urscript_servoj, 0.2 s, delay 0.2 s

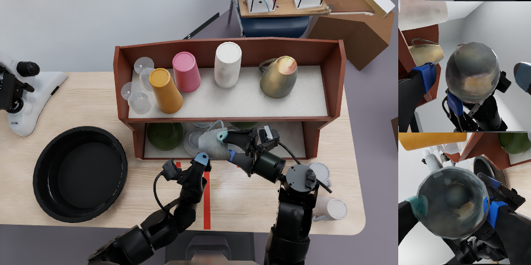R joints 3 2 9 116 78 -37 -71, 281 -30 287, 35 89 -28, -32 -16 -93, 70. L joints -10 -21 58 90 -77 -34 -49, 278 8 278, 80 -40 45, -44 12 89, 92. Camera 150 -3 850, 28 5 -96, 0 -100 -6
servoj([0.0553, 0.0380, 0.1492, 2.0330, 1.3687, -0.6447, -1.2457]) # right
rq_move(62) # right
servoj([-0.1793, -0.3651, 1.0096, 1.5794, -1.3430, -0.6020, -0.8474]) # left
rq_move(2) # left

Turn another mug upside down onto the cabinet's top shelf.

servoj([0.0553, 0.0380, 0.1492, 2.0330, 1.3672, -0.6447, -1.2457]) # right
rq_move(175) # right
servoj([-0.1953, -0.3424, 1.0113, 1.5701, -1.3478, -0.5850, -0.8392]) # left
rq_move(117) # left
